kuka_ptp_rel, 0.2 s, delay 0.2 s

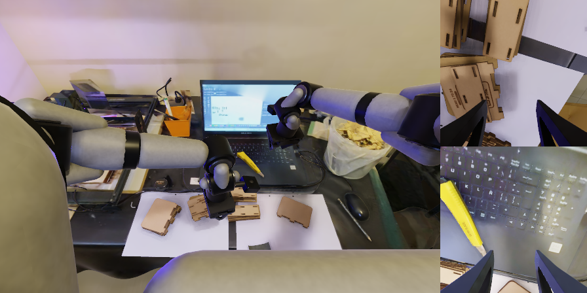R joints -55 17 -61 -53 87 55 19, 575 -131 122, 19 8 -98, 22 -97 -3, 39. L joints -55 32 -85 -104 46 66 -4, 363 66 85, 1 -2 -100, -96 -27 -1, 47. Torso joints 709. Base. Camera 63 60 653, 70 0 -72, 0 -100 0

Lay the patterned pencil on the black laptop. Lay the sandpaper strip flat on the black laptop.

R: PTP_REL {A1 -1.06, A2 4.47, A3 -2.45, A4 -4.99, A5 1.81, A6 -1.20, A7 -0.64}
R: GRIP(40.1)
L: PTP_REL {A1 1.19, A2 -1.33, A3 -0.05, A4 0.00, A5 0.91, A6 1.36, A7 2.52}
L: GRIP(47.6)
